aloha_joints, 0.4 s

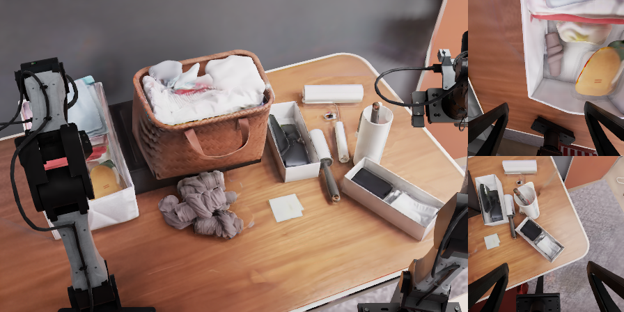R joints -13 76 98 -84 -6 -11, 269 -355 323, 47 0 -88, -1 -100 -1, 98. L joints 17 98 91 -84 -11 -7, 282 429 185, -7 18 -98, 40 -90 -19, 97. Camera -540 62 1116, 67 -1 -74, -2 -100 0
[0.293, 1.713, 1.591, -1.465, -0.192, -0.124, 0.99, -0.218, 1.326, 1.711, -1.474, -0.100, -0.184, 1.00]

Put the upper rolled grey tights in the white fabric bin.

[0.293, 1.698, 1.609, -1.477, -0.196, -0.124, 1.00, -0.218, 1.326, 1.711, -1.474, -0.100, -0.184, 1.00]
